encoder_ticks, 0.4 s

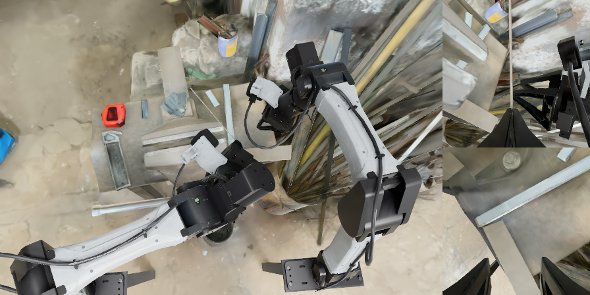R joints 10 110 101 -71 -25 -51, 382 -172 159, 8 44 -89, 89 -43 -13, 41. L joints -67 104 89 -30 -42 -95, 288 -87 234, 83 -24 -51, 31 -57 76, 1. Camera 53 -16 885, 34 -5 -94, -7 -100 3
2158,3299,3196,1239,1763,1471,41,1282,3227,3065,1712,1569,965,1

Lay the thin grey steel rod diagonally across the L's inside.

2253,3313,3429,1139,1730,1833,31,1282,3227,3065,1712,1569,965,0
